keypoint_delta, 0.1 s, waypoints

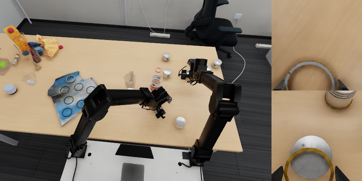R 356 810 640, 5 75 65, 100 0 -8, 58. L 138 854 416, 37 91 21, 49 0 -87, 58. Camera 867, 1 84 54, 100 -1 0

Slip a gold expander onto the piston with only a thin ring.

R501497501515498503489497504 L499500500496500512507500489
